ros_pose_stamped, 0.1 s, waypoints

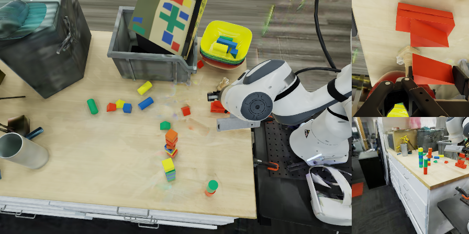R 373 -117 102, 8 -61 -79, 99 16 -3, 57. Camera 508 364 824, 4 -45 -89, -100 -8 0
pose: {position: {x: 0.3726, y: -0.1166, z: 0.1023}, orientation: {x: 0.610, y: 0.723, z: -0.218, w: 0.238}}
gripper: {position: 0.0570}

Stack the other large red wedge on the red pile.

pose: {position: {x: 0.3662, y: -0.1100, z: 0.0874}, orientation: {x: 0.611, y: 0.728, z: -0.199, w: 0.237}}
gripper: {position: 0.0166}
